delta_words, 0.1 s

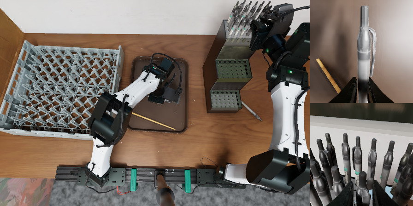R 326 505 460, -25 18 95, 97 0 25, 18. L 17 849 327, 11 99 1, -27 4 -96, 10. Camera 906, -1 94 34, 100 1 0

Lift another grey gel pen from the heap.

R right 3 down 1 near 11 tipaway 0 open 7 L right 12 up 77 away 1 tipaway 3 ccw 12 tipright 7 close 10
